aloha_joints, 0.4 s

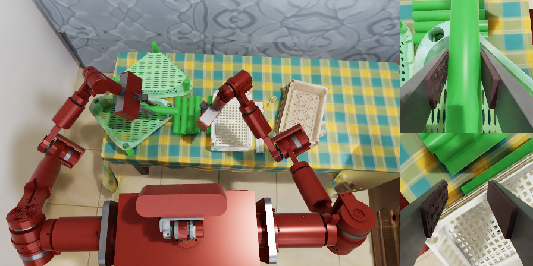R joints 157 -102 -120 -61 31 111 -12, 436 -63 141, 12 16 -98, 79 -61 0, 39. L joints -135 -80 134 -82 -62 88 47, 479 158 151, -3 -53 -85, -100 7 -1, 27. Camera -23 -34 1256, 34 0 -94, -2 -100 -1
[-2.363, -1.394, 2.336, -1.436, -1.083, 1.534, 0.816, 0.29, 2.733, -1.780, -2.097, -1.062, 0.533, 1.943, -0.205, 0.41]

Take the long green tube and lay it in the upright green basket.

[-2.417, -1.299, 2.193, -1.105, -1.228, 1.543, 1.232, 0.18, 2.775, -1.963, -2.041, -0.858, 0.230, 1.968, 0.490, 0.39]
